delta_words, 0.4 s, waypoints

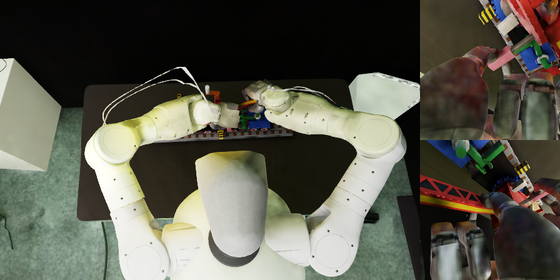R 133 1117 524, -18 98 2, 13 4 -99, 14, tips -28 -86 195, -26 -105 196, -15 -76 99, 4 -80 92, 22 -87 79. L 55 1135 439, -1 99 17, 98 -3 20, 14, tips -31 93 191, -30 114 191, -12 79 97, 5 80 91, 24 86 80. Camera 1301, -1 95 32, 100 1 0

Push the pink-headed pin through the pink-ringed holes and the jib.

R right 0 tipaway 0 close 14t500500500m500500500r500500500 L away 4 tipaway 0 close 13t500499501i500499500m500500500
